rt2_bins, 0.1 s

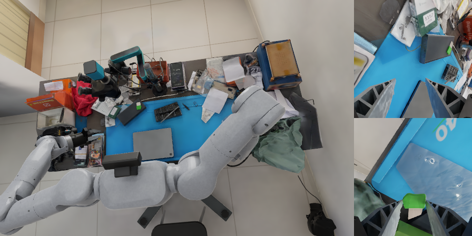R 134 -435 50, 21 -27 -94, 79 61 0, 28. L 265 319 101, 30 -61 -74, 47 -58 67, 39. Camera 15 -232 1143, 26 10 -96, -11 -98 -14

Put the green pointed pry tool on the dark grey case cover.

0 129 129 132 128 128 128 194 128 128 128 128 128 128 134
